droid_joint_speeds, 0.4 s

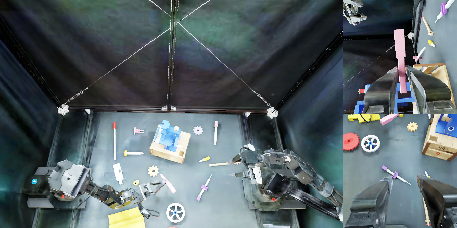R joints -41 -58 48 35 64 -48, 35 -251 264, -5 75 -66, 100 5 -1, 37. L joints -18 21 49 -41 -76 104, 6 16 139, 36 -93 0, 1 0 -100, 9. Camera -214 21 1231, 45 -3 -89, 0 -100 3

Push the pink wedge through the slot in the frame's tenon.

[0.26, 0.22, -0.12, -0.19, 0.09, 0.06, 0.36, -0.01, -0.01, -0.01, -0.02, 0.02, 0.02, 1.00]
